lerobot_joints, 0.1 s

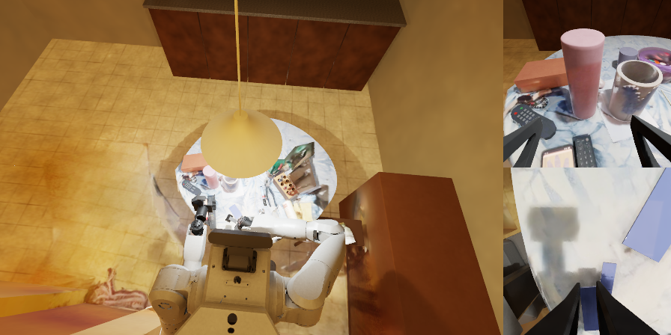R joints -48 -33 100 108 -74 -54 -29, 324 46 38, 8 23 -97, 92 -39 -2, 16. L joints -30 3 3 -125 4 26 1, 455 246 211, 94 -1 -34, -1 -100 0, 89. Camera 59 -26 1480, 43 2 -90, 8 -100 2
{"right_j1.pos": -47.6, "right_j2.pos": -33.1, "right_j3.pos": 99.8, "right_j4.pos": 107.7, "right_j5.pos": -73.9, "right_j6.pos": -54.0, "right_j7.pos": -29.0, "right_grip.pos": 18, "left_j1.pos": -29.9, "left_j2.pos": 3.5, "left_j3.pos": 3.4, "left_j4.pos": -125.4, "left_j5.pos": 4.2, "left_j6.pos": 25.8, "left_j7.pos": 1.1, "left_grip.pos": 99}

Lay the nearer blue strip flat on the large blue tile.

{"right_j1.pos": -47.9, "right_j2.pos": -32.8, "right_j3.pos": 99.9, "right_j4.pos": 108.0, "right_j5.pos": -73.3, "right_j6.pos": -53.3, "right_j7.pos": -27.9, "right_grip.pos": 12, "left_j1.pos": -29.9, "left_j2.pos": 3.5, "left_j3.pos": 3.4, "left_j4.pos": -125.4, "left_j5.pos": 4.2, "left_j6.pos": 25.8, "left_j7.pos": 1.1, "left_grip.pos": 99}
